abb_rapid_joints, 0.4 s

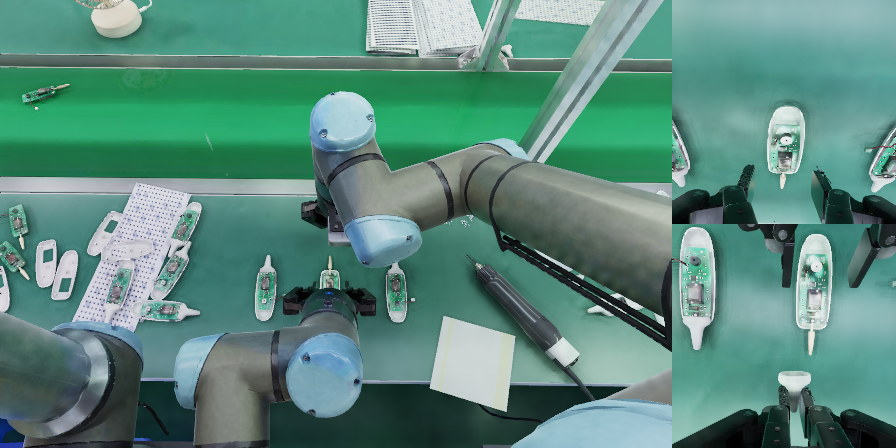R joints 111 -77 120 -137 -92 19, 420 -3 63, 6 1 -100, -4 100 0, 12. L joints 5 -90 149 -154 -55 277, 311 13 53, 57 0 -82, 1 100 0, 49. Camera 73 2 770, 45 0 -89, 1 -100 0
T_ROB_R: MoveAbsJ [111.0,-76.7,119.6,-136.6,-91.5,19.4], vmax, fine, tool0;
T_ROB_R: g_MoveTo 11.6;
T_ROB_L: MoveAbsJ [5.0,-89.7,149.4,-153.8,-55.3,277.1], vmax, fine, tool0;
T_ROB_L: g_MoveTo 49.3;

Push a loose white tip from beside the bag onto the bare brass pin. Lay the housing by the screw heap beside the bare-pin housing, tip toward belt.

T_ROB_R: MoveAbsJ [112.6,-70.9,118.6,-141.3,-91.8,23.5], vmax, fine, tool0;
T_ROB_R: g_MoveTo 0.1;
T_ROB_L: g_MoveTo 50.1;
